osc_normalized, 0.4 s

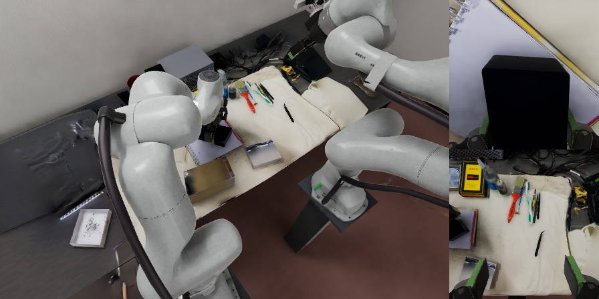R 354 -352 400, 49 0 -87, 3 -100 2, 88. L 448 -51 31, 0 0 -100, 61 -79 0, 76. Camera -152 310 1056, 43 -30 -85, -57 -82 0

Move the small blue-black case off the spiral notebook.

[0.000, 0.000, 0.000, 0.000, 0.000, 0.000, -1.00, 0.000, 0.004, -0.004, -0.005, -0.001, 0.000, -0.35]
